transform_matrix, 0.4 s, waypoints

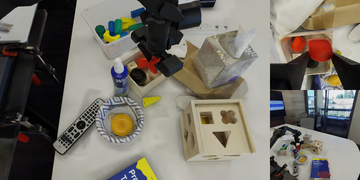R 483 84 87, 2 -3 -100, 50 -86 4, 45. Camera 395 -276 614, 3 45 -89, 100 -7 0
matrix: 0.865 0.502 0.019 0.483 0.502 -0.864 -0.035 0.084 -0.002 0.040 -0.999 0.087; gripper: 0.045

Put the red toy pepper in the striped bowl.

matrix: 0.870 0.491 0.056 0.405 0.487 -0.871 0.064 -0.038 0.081 -0.028 -0.996 0.159; gripper: 0.040
